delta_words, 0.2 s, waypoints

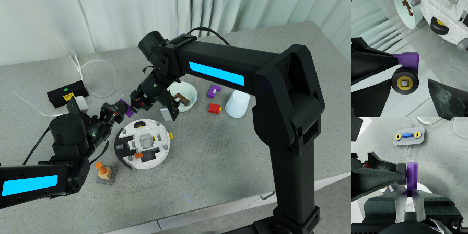R -113 533 356, -59 80 -11, 32 35 88, 8. L -157 535 344, 34 36 87, -58 81 -11, 54. Camera 713, 1 85 52, 100 -1 0

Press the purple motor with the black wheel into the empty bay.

R right 3 down 2 away 4 tipaway 1 cw 1 tipright 1 close 8 L left 17 up 7 near 37 tipnear 1 cw 1 tipleft 4 open 1
